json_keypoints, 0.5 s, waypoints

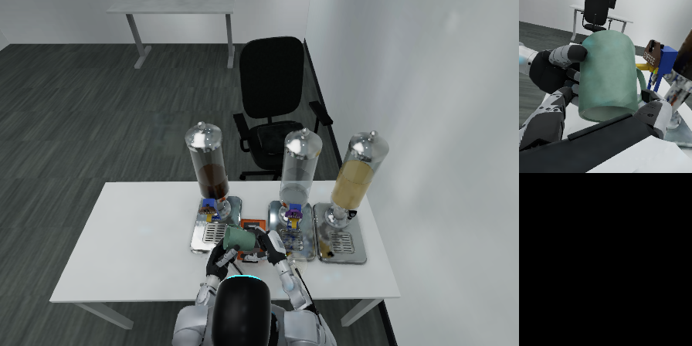R 304 27 203, 8 98 -19, 97 -4 22, 89, tips 12 83 174, 11 193 177, -1 112 104, -22 117 102, -41 127 102. L 301 68 216, 48 -60 64, 87 24 -43, 80, tips 13 89 167, 18 190 178, 17 112 102, 38 117 97, 57 126 94. Camera -128 -36 1108, 65 2 -76, 4 -100 0
{"right": {"points": [293.6, -90.3, 226.7, 250.8, 29.2, 191.5, 356.7, 24.8, 215.4], "thumb": [12.0, 82.9, 173.6], "index": [11.4, 192.6, 177.3], "middle": [-1.2, 111.7, 104.2], "ring": [-21.9, 117.5, 102.0], "little": [-41.0, 127.2, 101.9]}, "left": {"points": [243.5, 140.1, 139.6, 344.8, 80.2, 194.6, 258.0, 56.5, 238.1], "thumb": [13.3, 89.4, 167.2], "index": [17.9, 189.8, 177.8], "middle": [17.0, 111.8, 101.8], "ring": [37.8, 116.8, 96.7], "little": [57.1, 125.7, 93.6]}}

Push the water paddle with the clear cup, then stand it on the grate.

{"right": {"points": [289.4, -143.0, 237.7, 243.1, -23.4, 201.6, 356.1, -28.1, 227.4], "thumb": [12.0, 83.1, 173.6], "index": [11.3, 192.4, 177.3]}, "left": {"points": [243.5, 140.1, 139.7, 324.9, 74.8, 204.8, 277.9, 62.0, 228.3], "index": [17.9, 189.7, 177.8], "little": [57.0, 125.7, 93.4]}}
